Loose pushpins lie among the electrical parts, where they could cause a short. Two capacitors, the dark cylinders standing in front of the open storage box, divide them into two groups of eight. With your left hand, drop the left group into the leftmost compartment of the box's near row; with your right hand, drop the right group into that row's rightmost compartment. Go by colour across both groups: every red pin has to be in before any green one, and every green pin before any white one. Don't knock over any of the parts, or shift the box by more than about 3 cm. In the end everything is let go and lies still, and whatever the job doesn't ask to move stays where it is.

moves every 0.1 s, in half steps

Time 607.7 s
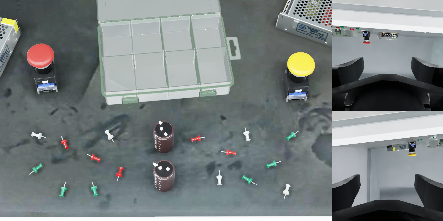C561 R579694300500515599401490501086 L428696295498516599400507497086

R501488502493502511486 L499486503493500495486
R503476505487506521486 L501474506485498490486
R504458511478510538479 L500456516473496481479
R504436519476514546485 L500448525466496476486
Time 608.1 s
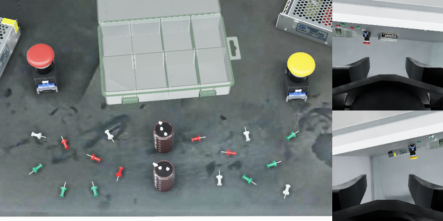C561 R579693301500526597403478506063 L428691296498524597401510495062

R503426533472520555478 L506444543457494469479
R498424545466522561485 L511442556452494468485
R482428561461522564479 L527450576446498466479
R465432573457522566485 L541458592443500468486
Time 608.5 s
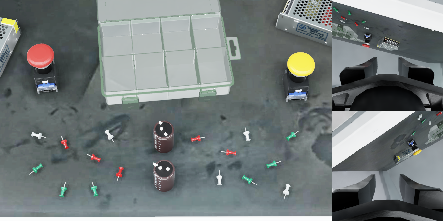C561 R577683309498547588417449525034 L430680306502548587404525488034

R441446587453524566489 L563478607439502473490
R425456594450524561495 L579492614436504477500
R400474596446524554500 L594518612436502481500
R383488594443524549500 L604534609437502486500
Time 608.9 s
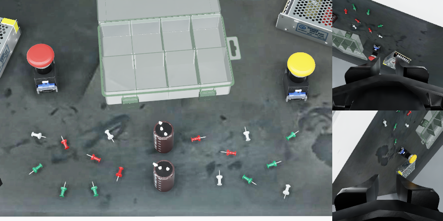C561 R563679325488570570443438553027 L443679327511575565407531480027

R369508586443528542500 L604558597438498492500
R364526576442530535500 L599564584442494496500
R373536561446534526500 L581572565448488497500
R385542549449536520500 L564572551453484502500
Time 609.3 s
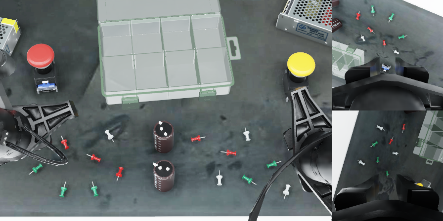C561 R539689340483588545465452581027 L459692345511591540409525468027

R410544535455538514500 L539560533461484504500
R429542529459540509500 L524548518468484504500
R454528520466536505500 L507516496479490503500
R471518514472532504500 L497488483488494502500
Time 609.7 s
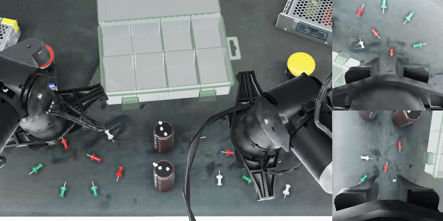C561 R526704348487596526486472595027 L465705352508596526411518458027

R490490499485520502500 L494470473494498501500
R503466489494510501500 L492464470
R510450481 L491466468
R511444480 L491466468
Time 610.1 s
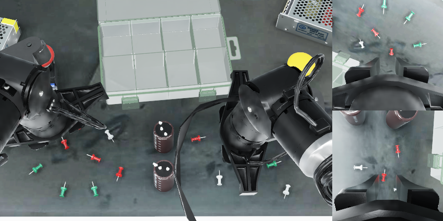C561 R524708350488597522493477597027 L465704352507597525411518458027

R513446479 L493470472
R513446479 L495478480
R511450482 L498492488
R508464486 L499500494
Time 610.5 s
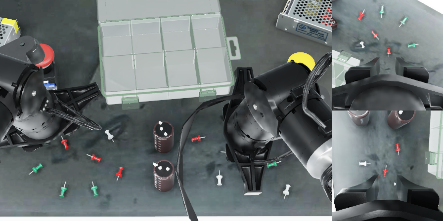C561 R525702348488597522493477597027 L464700349507597525411517457027

R507482492 L501504497
R502496496 L501504497
hold
hold
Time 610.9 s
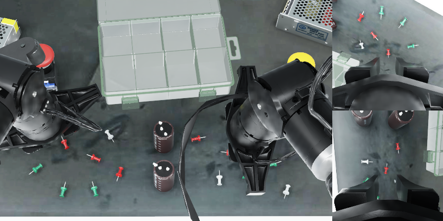C561 R525701347488597522493477597027 L464701349507597524411517457027

hold
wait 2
L504524511497500502500
L507548521490500503500
L506560522489500504500
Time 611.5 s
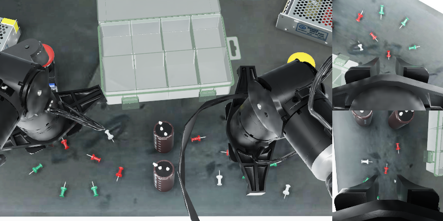C561 R525701347488597522493477597027 L464705350506598521411515457027

L503560517489500504500
L501546511490500503500
L502534508495500503500
L502526508497500502495
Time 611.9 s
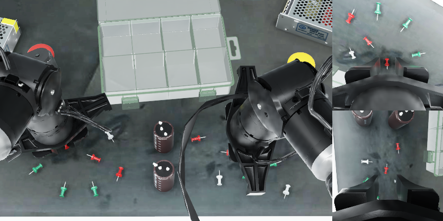C561 R525701347488597522493477597027 L464712351504599515411510456026

L501522506497500502495
L501514506498500501476
L501512506498500501478
L504488511504502500492
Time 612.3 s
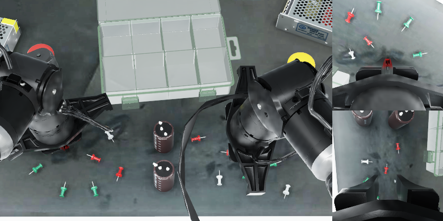C561 R525701347488597522493477597027 L465713351504599515411510456007

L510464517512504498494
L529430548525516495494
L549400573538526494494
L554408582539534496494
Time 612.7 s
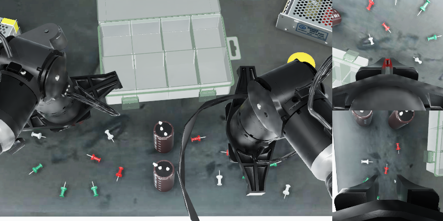C561 R525701347488597522493477597027 L470702359509596528408519465007

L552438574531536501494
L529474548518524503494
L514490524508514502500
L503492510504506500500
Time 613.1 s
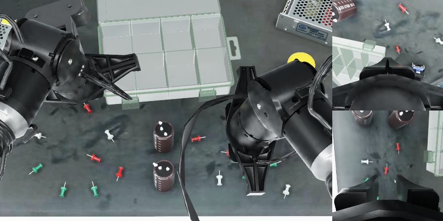C561 R525701347488597522493477597027 L475699366512593534405520478000

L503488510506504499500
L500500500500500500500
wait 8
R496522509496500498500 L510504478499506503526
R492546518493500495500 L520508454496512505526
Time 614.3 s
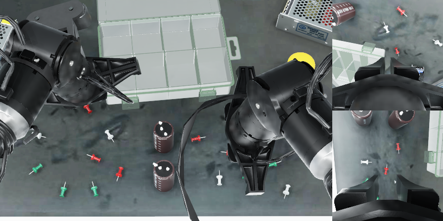C561 R525703348488597521492478597027 L475700363511594532404519479017

R494556517490500494500 L540522413491538512517
R495552512490500494500 L555528383489562520500
R499538505493500495500 L553528387490572522500
R500526504495500496500 L546528403491572521500
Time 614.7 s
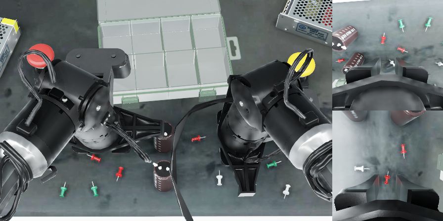C561 R524712349492599515492485598027 L483705346510597522401509509026

R501520502496502498500 L524516445496546514500
R501516502496502498500 L508508474499524507500
R502514499496502498474 L501502493499506503500
R502512499496500498474
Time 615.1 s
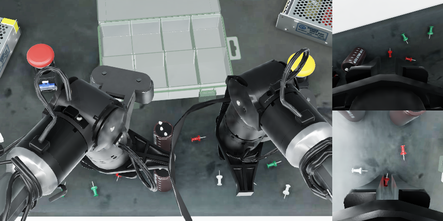C561 R524713350492599514491485599010 L486706341510598519403505523026

R501486506504502502488 L495502499
R500462516510502506494 L495502499
R494428554523506512494
R487394590535508517494
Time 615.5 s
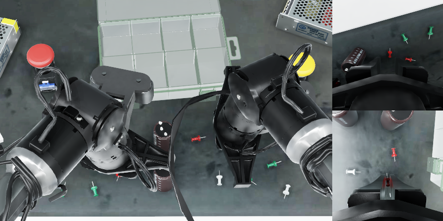C561 R522708355489597521493478597007 L486706341510598519403505523026

R489404603535510517494
R494432595527510515494
R501468559514508508494
R507484528506506503494
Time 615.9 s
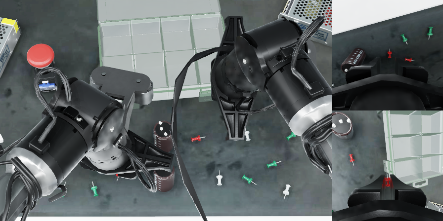C561 R519700368483593534498466594007 L486706340509598519403505523026

R508486509
R507480505
R507478505504502502494
R507478505504502502494
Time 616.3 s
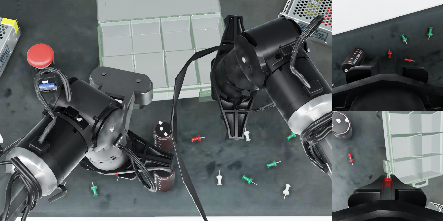C561 R520699369483593534498466594007 L486706340509598519403505523026

R506482503
R504486502
R503488501
R500490500
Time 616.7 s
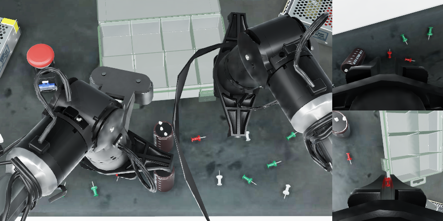C561 R520698369483592534499465594007 L486706340509598519403505523026

R500492500
hold
hold
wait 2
R497500515504502502494 L501520502497500502500
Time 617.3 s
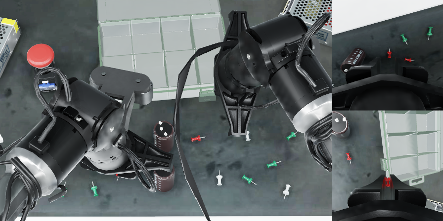C561 R520697369483592535499464593007 L486706340509598519403505523026

R495500531506502503494 L501540502491500505500
R491502561512504505494 L501548502490500506500
R486512584513504506494 L501548502490500506500
R487530574509504504494 L501536502493500504500
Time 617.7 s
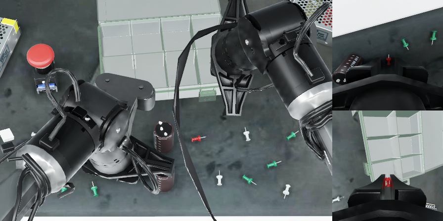C561 R519696379481589541502458591007 L485712340507599514403503523026

R491542553 L501528502495500503500
R494532526500502500514 L501518502497500502474
R496512514503500501512 L501512502498500501474
R498474504506500503509 L503484514504498495489
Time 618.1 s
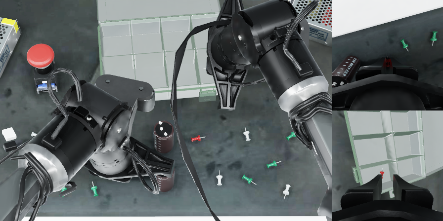C561 R518702383481589541503459591018 L485713341506599514403503523007

R497448499512498505500 L503458526511496491494
R491444457507490501500 L499426572524480482494
R487450413499484494500 L498400609532464475494
R478502384486476487508 L497412619530458471494
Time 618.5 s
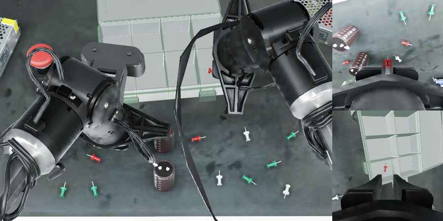C561 R519694375481589540500459591020 L485702353513595527401509513007

R470550374476472482508 L497442612522458474494
R475574392475474480500 L500478569512472484494
R483574413478476482500 L504494535504484491494
R489548449487484489500 L507496512502494496494
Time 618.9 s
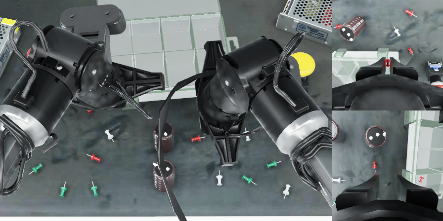C561 R515703358485595526485471595025 L483698363514593534401516499007

R493524476494490494500 L508490507
R493512492 L508490507
R494510494 L508490507
R494510494 L507492505
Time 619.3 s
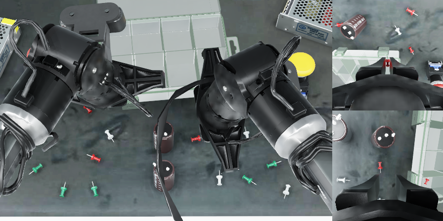C561 R515704356485596525483472595025 L483698364515593535401516498007

R494510494 L506496503
R494510494 L506496503
R497508495 L506498503
R499506498 L504498502
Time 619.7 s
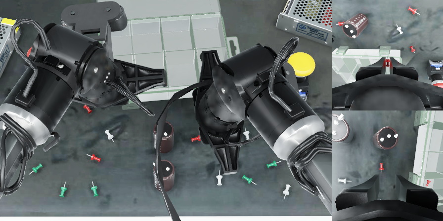C561 R515704356486596525481473594025 L484697364515592536401517498007

hold
hold
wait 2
R489524497496498498500 L500500516503498498494
R476548495493496495500 L497500532504496495494
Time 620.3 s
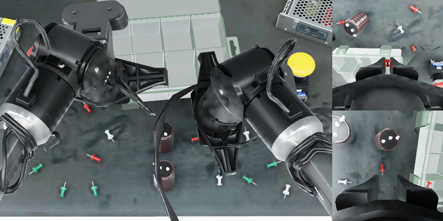C561 R514706355486596524480474594025 L485697365515592537402517498007

R479554496490496494500 L494502561508486491494
R487548498492498493500 L492506583509478488494
R494532501494500497500 L487518574505476488494
R499522503 L489528553500478491494
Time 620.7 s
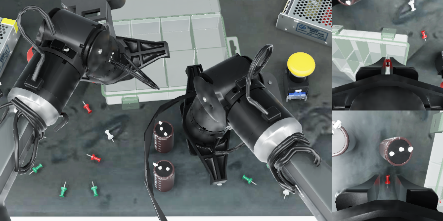C561 R512712354488597520478478595025 L485700377516589542403523490007

R501516502496502498475 L491518524499486494514
R501514502496502498475 L493502508500492496512
R502492503500500500488 L492466502506496494508
R504472507506500503494 L491442500510496494500
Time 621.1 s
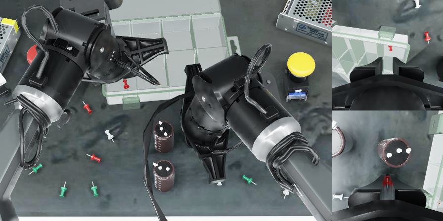C561 R511713355488597520478478595007 L484703379516589542404524485018

R511436531517494506494 L473410481511490491500
R517402555528490509494 L456384463512484489500
R521404569530486508494 L439442445493476492508
R524422569527486503494 L428514435477474497508
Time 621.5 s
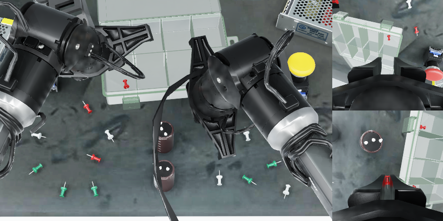C561 R512701363482593531473465590007 L479691373516588545407528478024

R519456545516490500494 L442566448469476502500
R512482521506496499494 L458584462470478503500
R507498508 L477550481482486501500
R506498506 L486526487491492500500
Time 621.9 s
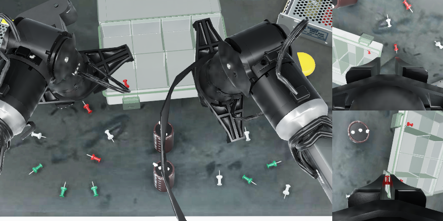C561 R514698366481592534470461587007 L473700367511593534409524465026

R506496506 L493512492
R506494506 L493506495
R505494504 L494502497
R505496504 L493502495
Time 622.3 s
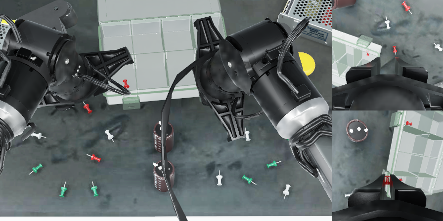C561 R514698367481592535470461587007 L473702367511594534410523464026

R504498502 L494502497
L494500497
L496496498
L499496498
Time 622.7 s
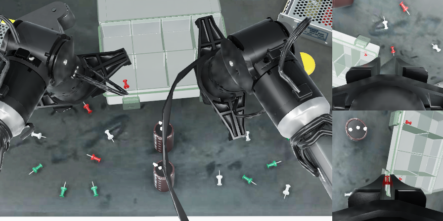C561 R514698367481592535470461587007 L472702367510594533410523463026

hold
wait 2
R503500514503502501494 L500520500494500501500
R506498531505502501494 L499540503490500503500
R514502561510500501494 L499552503489500504500
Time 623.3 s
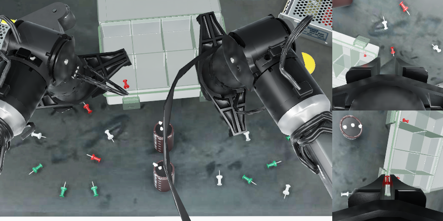C561 R515697370481591536471459587007 L472704367510594532410522463026

R523508584513498499494 L499560503487500505500
R520522571510494497494 L500552500489500504500
R514532549506490494494 L500542500490500503500
R504520523504492495514 L500534500492500502500
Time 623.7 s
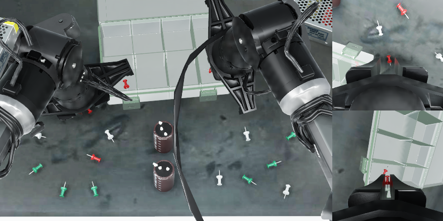C561 R518703380482590539467457584008 L472711367508596527409518462026

R497502511503494498512 L500530500492500502500
R497464502508498502509 L500520500497500502475
R501438495512500505500 L499516498497502502475
R524434454504500502500 L493500495497496499489
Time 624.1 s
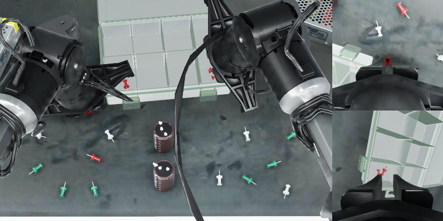C561 R519701380482590540466456583018 L472712367508596526409518462007

R546432416496500498500 L487486494499492498495
R562472391486500492508 L490452494505464485495
R569512382478500490508 L496420498510438473495
R570550380471500486500 L508418502508424466495
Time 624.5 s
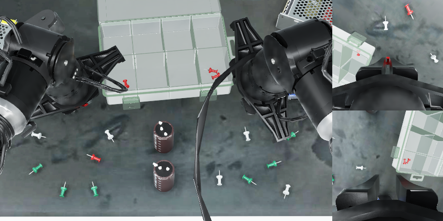C561 R529696362486594531464466587025 L471704367509595531422526444007

R569568382468500484500 L517428509507422464495
R554562405472500488500 L516460507504448475495
R544552424478500490500 L510484501500474488495
R525534456485500495500 L508496498500494496495
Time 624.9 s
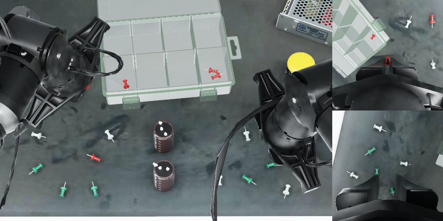C561 R538704347492598518462480590025 L471698368511592537445536425007

R512522477491500496500 L508498498
R506514490 L508498498
R502514492 L506498499
R502514492 L506500499
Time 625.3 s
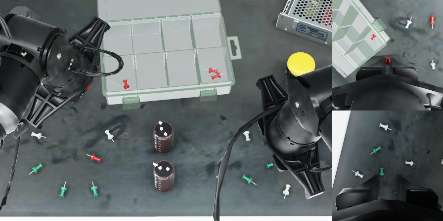C561 R539704346493598517462481591025 L471697368511592537445537425007

R502514492 L506500499
R503512494 L504500500
R501510495
R500508496
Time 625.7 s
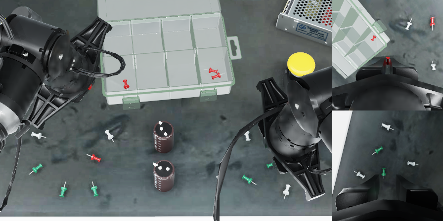C561 R539705345493598517462482591025 L472697368511592537445537425007

R501508497
R501506497
R501506497
hold
hold
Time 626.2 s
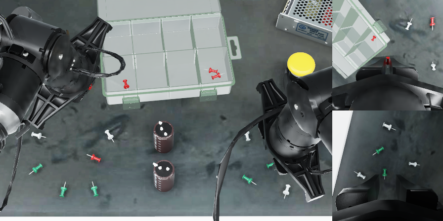C561 R539706345493599516462483591025 L472697368511592537445537425007

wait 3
L513490511503500498495
L526478522509500495495
L553490541508486486495
L573508555505470476495
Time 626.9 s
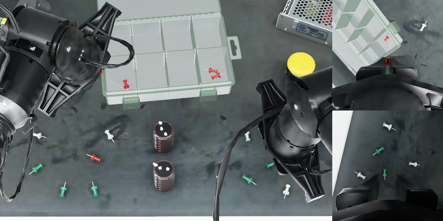C561 R539706345493599516462483591025 L478694373515589543449544426007

L558542541495458475495
L533564522484452477495
L509546508488466486514
L499516507495480491513
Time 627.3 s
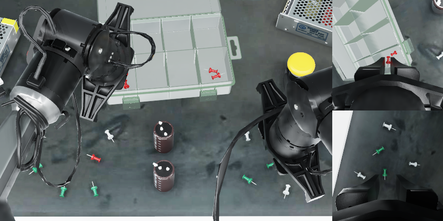C561 R539706345493599516462483591025 L484703377515590540471543414014

L496470500504494495509
L496438493511498496500
L482440444503502501500
L469454398492506507500
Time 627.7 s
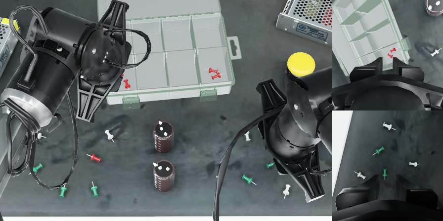C561 R539706345493599516462483591025 L483696372515590541472543414018

L465508370477510513508
L465554366469512518508
L470574386469512518500
L475574408472512516500
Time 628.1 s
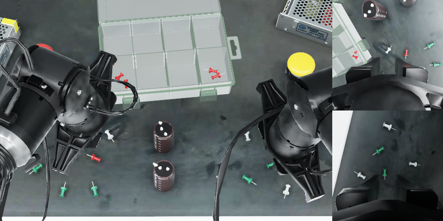C561 R539706345493599516462483591025 L477701351510596526464528411026

L484546447484508512500
L491526473491504508500
L496516489495502503500
L495514491
